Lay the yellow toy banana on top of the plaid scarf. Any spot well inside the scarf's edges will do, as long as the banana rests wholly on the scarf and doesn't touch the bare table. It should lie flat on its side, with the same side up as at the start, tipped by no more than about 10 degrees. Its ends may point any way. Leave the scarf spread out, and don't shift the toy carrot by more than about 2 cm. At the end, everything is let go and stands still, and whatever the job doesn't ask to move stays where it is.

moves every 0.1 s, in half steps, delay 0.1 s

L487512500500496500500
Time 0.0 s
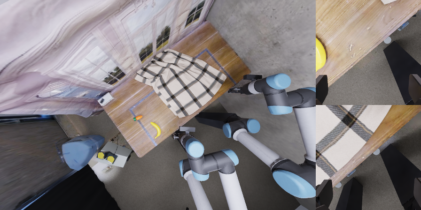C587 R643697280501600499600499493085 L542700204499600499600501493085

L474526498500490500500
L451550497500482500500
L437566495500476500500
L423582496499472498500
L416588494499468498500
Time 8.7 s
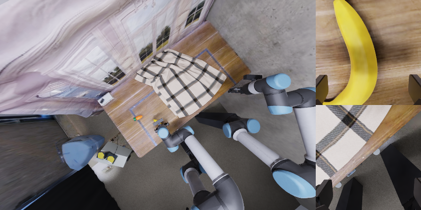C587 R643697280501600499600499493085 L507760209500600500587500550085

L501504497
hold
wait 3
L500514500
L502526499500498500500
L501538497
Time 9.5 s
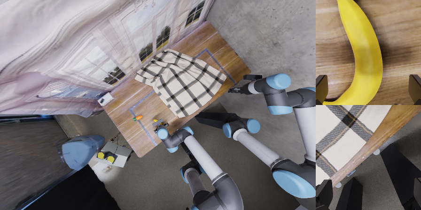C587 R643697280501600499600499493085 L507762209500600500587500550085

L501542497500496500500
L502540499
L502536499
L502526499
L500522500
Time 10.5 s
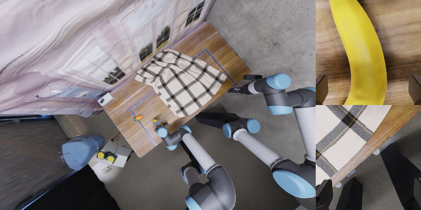C587 R643697280501600499600499493085 L507772209500600500586500551085

L500500500500500500460
L500500500500500500460
L500498500500500500460
L500498500500500500460
L500500500500500500460
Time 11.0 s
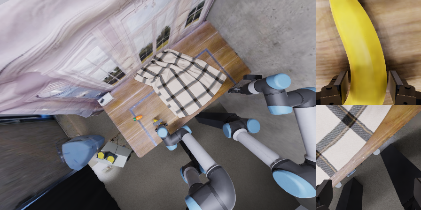C587 R643697280501600499600499493085 L507772209500600500586500551039

L500500500500500500466
L500500500500500500466
L500500500500500500466
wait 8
L501486502
L503470501
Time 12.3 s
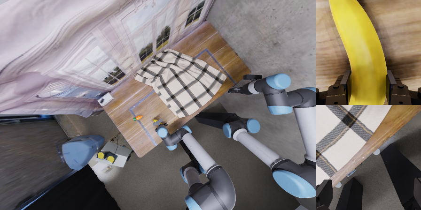C587 R643697280501600499600499493085 L507772209500600500586500551034

L512442517
L523426530
L546422563
L565430582
L580450602
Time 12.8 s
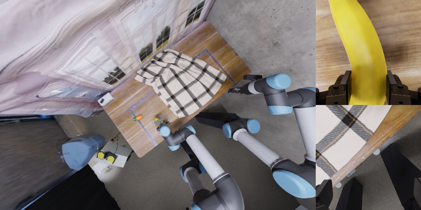C587 R643697280501600499600499493085 L513760215500600500586500551033

L584464607
L587482610
L587490610
L586496608
L586498608
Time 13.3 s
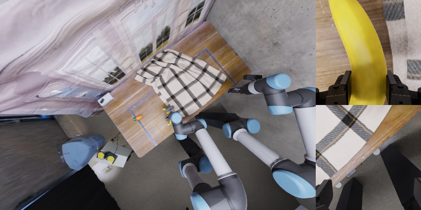C587 R643697280501600499600499493085 L533754239500600500586500551033

L588498608
L589500610
L589500610
L587500610
L586502608
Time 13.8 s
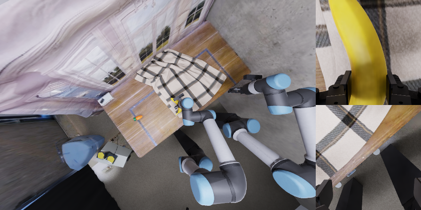C587 R643697280501600499600499493085 L553754264500600500586500551033

L588504608
L588518606
L585530605
L568550585
L553562565
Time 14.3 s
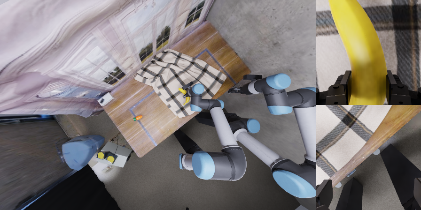C587 R643697280501600499600499493085 L572757288500600500586500551033

L531562536
L518554522
L505536509
L504526505
L503512501
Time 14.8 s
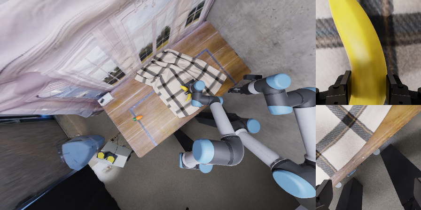C587 R643697280501600499600499493085 L577769294500600500586500551033

L502506499
L500502500
hold
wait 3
L500500500500500500540
L500500500500500500540
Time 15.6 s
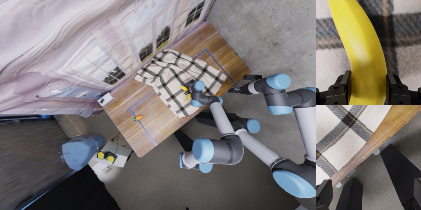C587 R643697280501600499600499493085 L577770294500600500586500551033

L500500500500500500540
L500498500500500500540
L500488500500500500531
L500478500500500500519
L501456502500500500507
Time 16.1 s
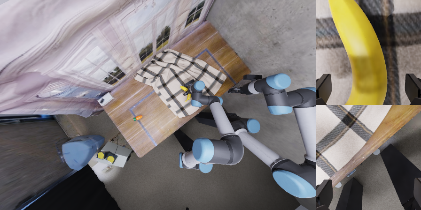C587 R643697280501600499600499493085 L577769294500600500586500551081

L501438502
L501416502
L501406502
L501400502
L501400502
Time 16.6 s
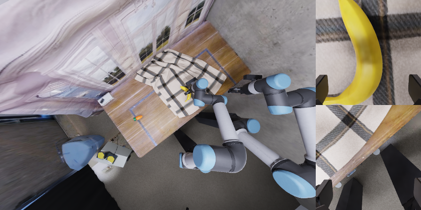C587 R643697280501600499600499493085 L578755294500600499586500551084

L501416502
L501432502
L501462502
L500478500
L500492500
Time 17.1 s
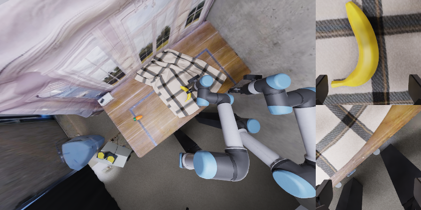C587 R643697280501600499600499493085 L578741294500600499586500551084

L500492500
L500492500
L500492500
L500494500
hold
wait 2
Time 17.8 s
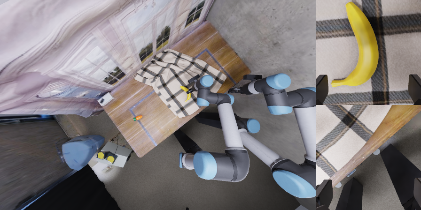C587 R643697280501600499600499493085 L578740294500600500586500551084

hold
hold
hold
hold
hold
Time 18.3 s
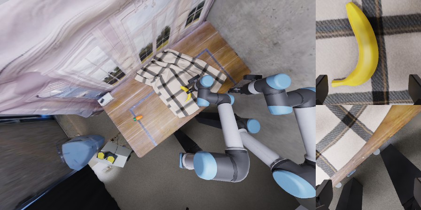C587 R643697280501600499600499493085 L578740294500600500586500551084

hold
hold
hold
hold
hold
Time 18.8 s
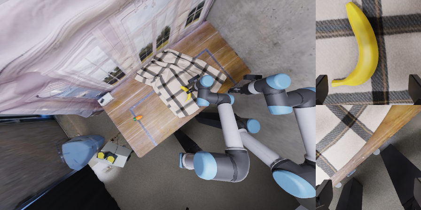C587 R643697280501600499600499493085 L578740294500600500586500551084

done
